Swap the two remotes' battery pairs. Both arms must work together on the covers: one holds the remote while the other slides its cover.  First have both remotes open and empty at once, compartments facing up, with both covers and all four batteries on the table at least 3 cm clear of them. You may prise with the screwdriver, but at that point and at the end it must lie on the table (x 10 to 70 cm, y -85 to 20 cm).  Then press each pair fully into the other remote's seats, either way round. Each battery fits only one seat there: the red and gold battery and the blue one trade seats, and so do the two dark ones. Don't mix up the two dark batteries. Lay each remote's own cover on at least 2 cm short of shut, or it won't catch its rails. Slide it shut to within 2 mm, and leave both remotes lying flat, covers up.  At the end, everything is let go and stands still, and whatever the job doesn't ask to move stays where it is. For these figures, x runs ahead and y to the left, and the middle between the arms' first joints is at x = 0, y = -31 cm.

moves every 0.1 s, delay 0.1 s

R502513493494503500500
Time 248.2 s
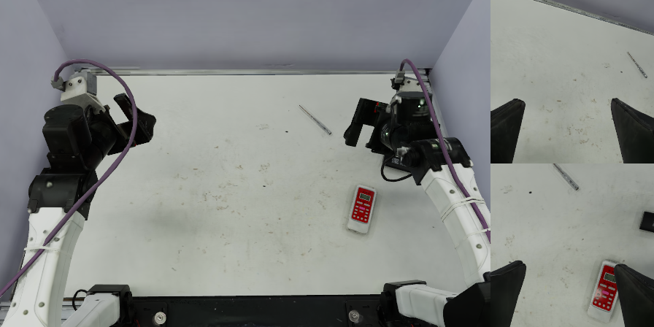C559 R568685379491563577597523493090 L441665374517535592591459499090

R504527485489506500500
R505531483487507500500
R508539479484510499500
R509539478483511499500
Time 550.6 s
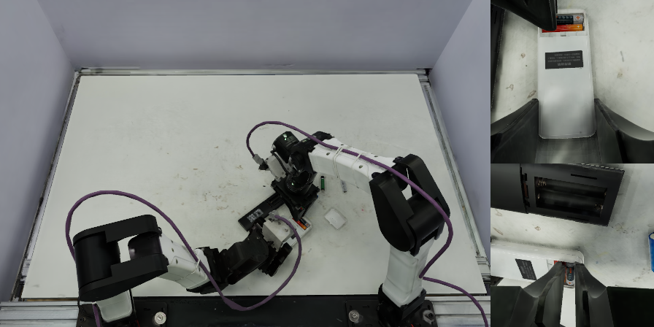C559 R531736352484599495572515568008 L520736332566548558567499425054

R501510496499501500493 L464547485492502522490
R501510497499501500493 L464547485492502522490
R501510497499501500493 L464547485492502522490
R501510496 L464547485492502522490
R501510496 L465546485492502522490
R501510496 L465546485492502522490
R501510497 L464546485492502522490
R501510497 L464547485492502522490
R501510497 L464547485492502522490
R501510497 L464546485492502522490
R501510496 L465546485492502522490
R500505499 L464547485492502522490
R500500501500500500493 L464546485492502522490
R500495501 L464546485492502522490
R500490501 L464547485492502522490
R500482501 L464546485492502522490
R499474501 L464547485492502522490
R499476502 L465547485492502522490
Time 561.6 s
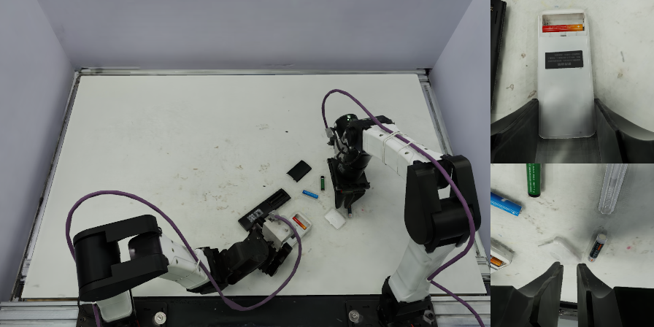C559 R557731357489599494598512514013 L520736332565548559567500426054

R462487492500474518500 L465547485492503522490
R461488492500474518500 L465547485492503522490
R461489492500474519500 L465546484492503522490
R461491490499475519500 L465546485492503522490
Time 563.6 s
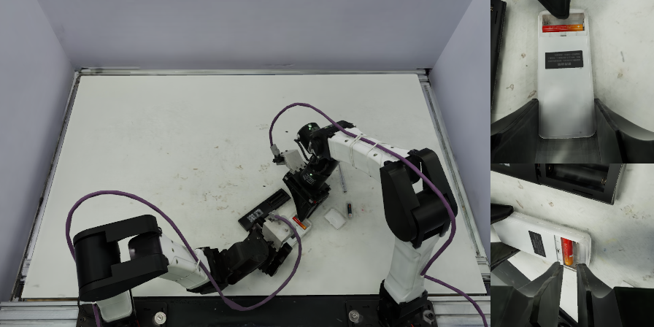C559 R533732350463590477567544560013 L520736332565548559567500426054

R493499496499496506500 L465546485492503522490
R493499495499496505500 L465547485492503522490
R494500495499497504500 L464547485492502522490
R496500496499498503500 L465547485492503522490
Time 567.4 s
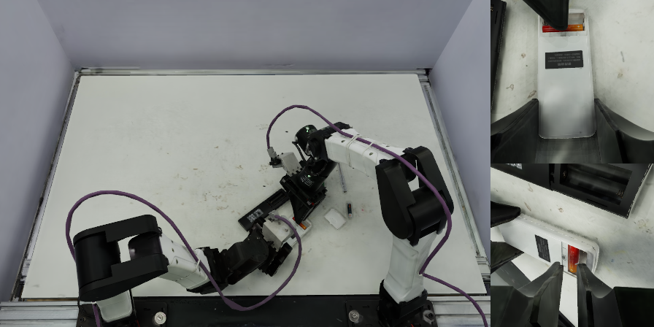C559 R531734349459587473562548562013 L520736332565548559567500426054

R502506498 L465547485492503522490
R501505498 L465547485492503522490
R501503499 L465546485492503522490
L465546484492503522490
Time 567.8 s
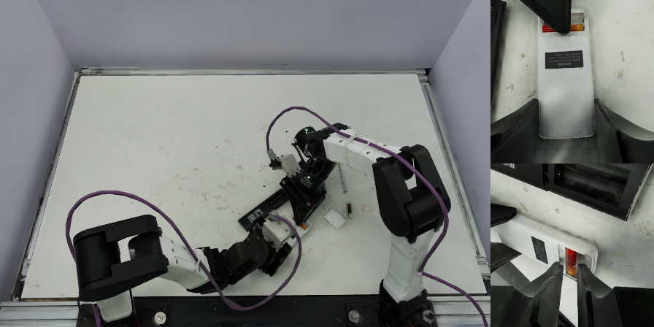C559 R532735348461587471563549561013 L520736332565548559567500426054

L465547484492503522490
L465546485492503522490
R498503498 L464547485492502522490
R497506497 L465546485492503522490
R497507497 L465547485492503522490
R497509497 L465547485492503522490
R496511495499500501500 L465546485492503522490
R495512493 L465546485492503522490
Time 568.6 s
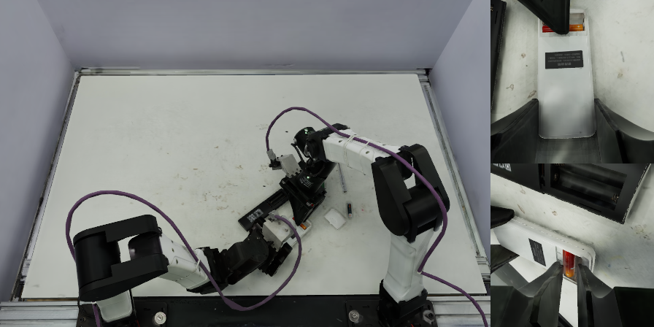C559 R532736349460587472563548561013 L520736332565548559567500426054

R494513491498499501500 L465546485492503522490
R494511492 L465546485492503522490
R495511491 L465546485492503522490
R495511491 L465547485492503522490
R495510491 L465547484492503522490
R495511491 L465546485492503522490
R495510491 L465547485492503522490
R495511491 L464547485492503522490
R495511491 L465547484492503522490
R495511491 L465547484492503522490
R495511491 L465546485492503522490
R495511491 L465546485492503522490
R495511491 L465547485492503522490
R495511491 L465547485492503522490
R493513489497499501500 L465546485492503522490
R492515488497498501500 L465547485492503522490
R492516488496498501500 L465547485492503522490
R492516488496498501500 L465547485492503522490
R492516488496498501500 L465547484492503522490
R492516488497498501500 L465546484492503522490
R492516488497498501500 L465547484492503522490
R492516488497498501487 L465546485492503522490
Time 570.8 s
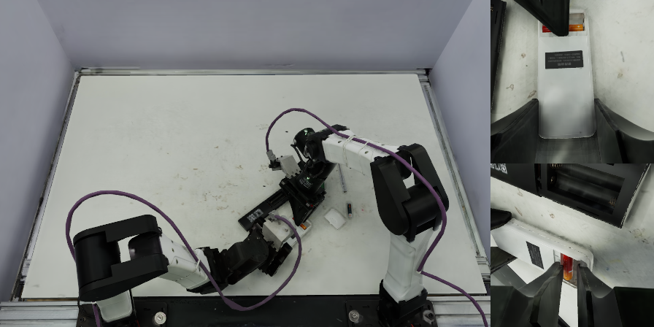C559 R531737349460587472563548561013 L520736332565548559567500426054

R492516488496498501487 L464547485492503522490
R493517489497498500492 L465546485492503522490
R493517489497498500493 L465547485492503522490
R493516489497498500493 L465547485492503522490
R493516489497498500493 L465547485492503522490
R493516489497498500493 L465546485492503522490
R493516489497498500493 L465546484492503522490
R493516489497498500493 L465546485492503522490
R493516489497498500493 L465546485492503522490
R493516489497498500493 L464547485492503522490
R493516489497498500493 L465546485492503522490
R493516489497498500493 L465547485492503522490
R497508495499499500493 L465546484492503522490
R500500501500500500493 L465547484492503522490
R500495501 L465546485492503522490
R499491501 L465546485492503522490
R499483501 L465546485492503522490
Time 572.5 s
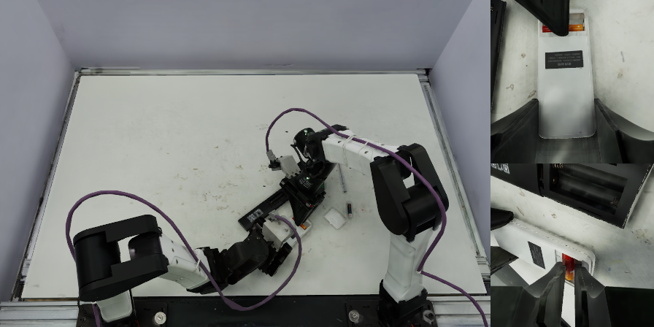C559 R531736348460587471563549560008 L520736332565548559567499426054

R498475501 L465546485492503522490
R498477500 L465547484492503522490
R498481500 L464547484492503522490
R499487500 L464547484492503522490
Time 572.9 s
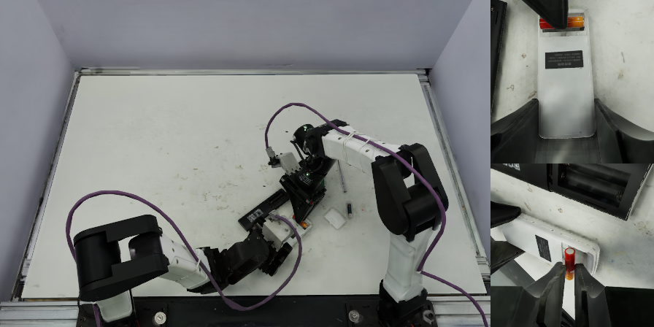C559 R531733349461587470563549560008 L520736332565548559567500426054

R499489500 L464547484492503522490
R498489501503500502493 L464547484492503522490
R497489502503500502493 L464547484492503522490
R498490502503500502493 L464547484492503522490
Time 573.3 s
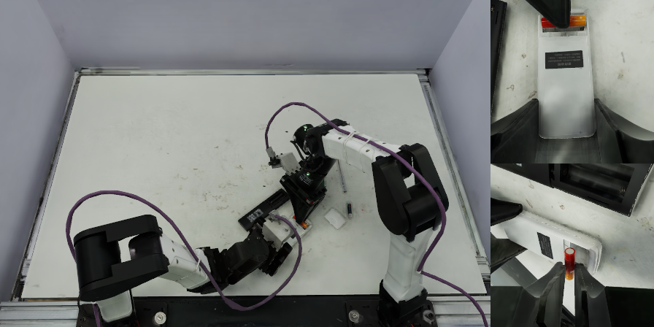C559 R531732348461587469563549560008 L520736332565548559567500426054

R498492502 L464546484492503522490
R498496500 L464547484492503522490
L464547484492503522490
L464547484492503522490
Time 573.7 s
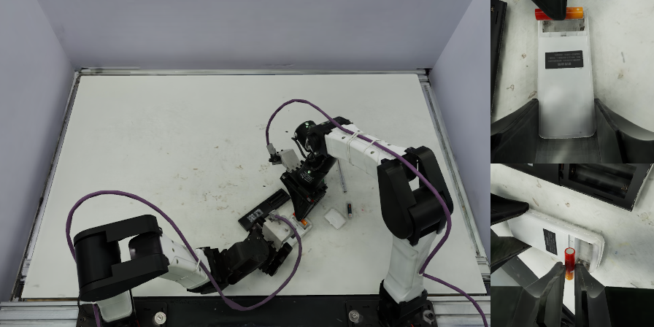C559 R531730349460587472563549561008 L520736332565548559567500426054

L464547484492503522490
L464547484492503522490
L464547484492503522490
L464547484492503522490
L464547484492503522490
L464547484492503522490
R504499512500505496493 L464547484492503522490
R509497524501511492493 L464547484492503522490
R515498537503517488493 L464547484492503522490
R522504543502522484493 L464547484492503522490
R528510544501525481493 L464547484492503522490
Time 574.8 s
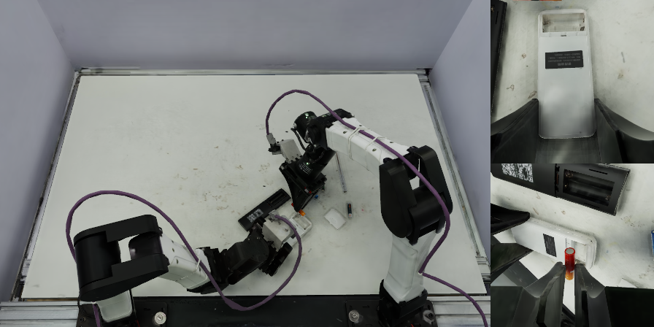C559 R531726357461590480570543557008 L520736332565548559567500426054

R529512544500526480493 L464546484492503522490
R528511544501526480493 L464547484492503522490
R528510544502526481493 L464547484492503522490
R529510544503527482493 L464547484492503522490
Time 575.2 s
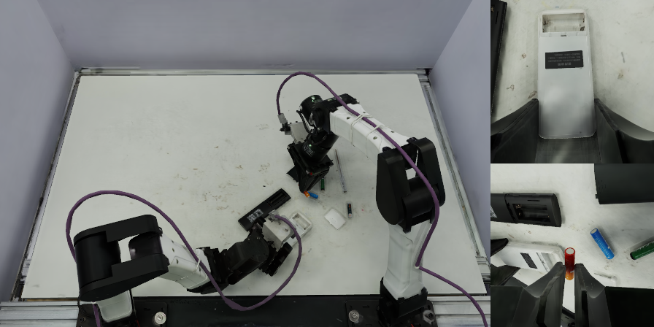C559 R536727371471595491586530541008 L520736332565548559567500426054

R530511544503528482493 L464547484492503522490
R530511544503528482493 L464547484492503522490
R530511543503528483493 L464547484492503522490
R525511530502522486493 L464547484492503522490
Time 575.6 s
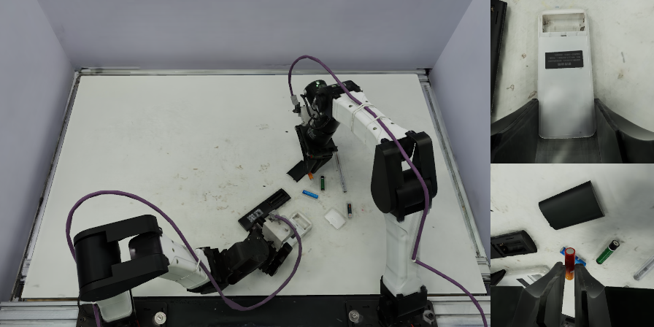C559 R541727385482598502596518521008 L520736332565548559567500426054

R525511526502520487493 L464547485492503522490
R523511523502518488493 L464546484492503522490
R522510526502518489493 L464547484492503522490
R521512523502516490493 L464547484492503522490
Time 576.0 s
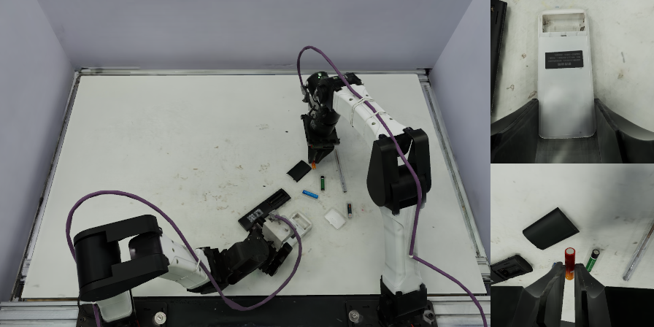C559 R544727391490599507599510506008 L520736332565548559567500426054

R520516516501512491493 L464547484492503522490
R518519510500509492493 L464547484492503522490
R515520508500507494493 L464546485492503522490
R514522508500506494493 L464547484492503522490
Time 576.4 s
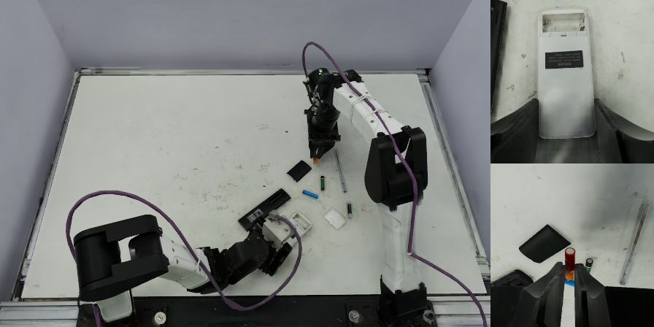C559 R545728394494599508600506499008 L520736332565548559567500426054

R514524509500506494493 L464547484492503522490
R515526508500506494493 L464547484492503522490
R515527507499506494493 L464547484492503522490
R515524506499505495493 L464547484492503522490
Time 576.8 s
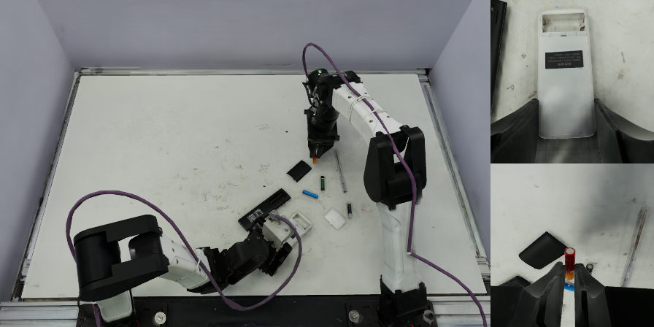C559 R545729395494599509600506498008 L520736332565548559567500426054

R514521505499504495493 L464547484492503522490
R514519504499504495493 L464547484492503522490
R514518503499504495493 L464547484492503522490
R514518503499504495493 L464547484492503522490
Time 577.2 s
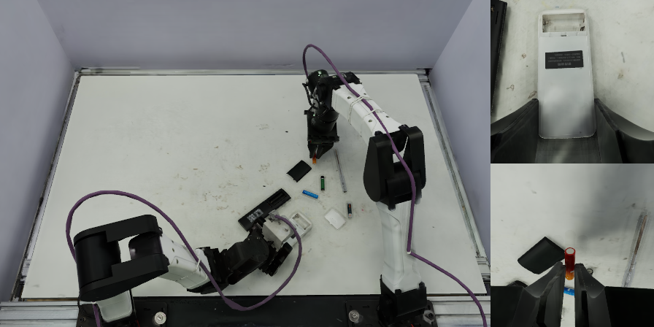C559 R546731396494599510600506497008 L520736332565548559567500426054

R514518503499504495493 L464547484492503522490
R513516502499503495493 L464547485492503522490
R509511502499502497493 L464547484492503522490
R504505501 L464547484492503522490
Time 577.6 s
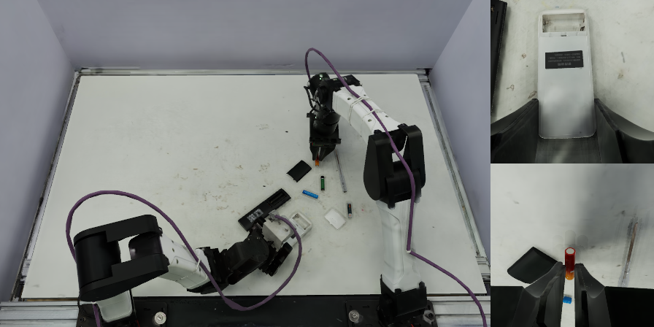C559 R549735396499600508600502494008 L520736332565548559567500426054

L464547484492503522490
R499498501 L464547484492503522490
R499498500 L464547484492503522490
R499498500 L464547484492503522490
